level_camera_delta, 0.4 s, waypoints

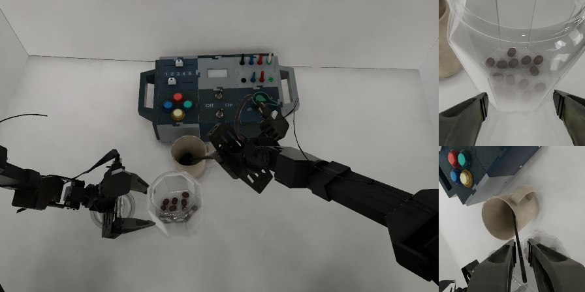R -1 721 354, -45 81 39, 65 59 -48, 10. L -153 813 280, 80 59 4, 7 -3 -100, 66. Camera 869, 0 88 47, 100 0 0

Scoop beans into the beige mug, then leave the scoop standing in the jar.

R497495503501499500490 L500500500500500500501
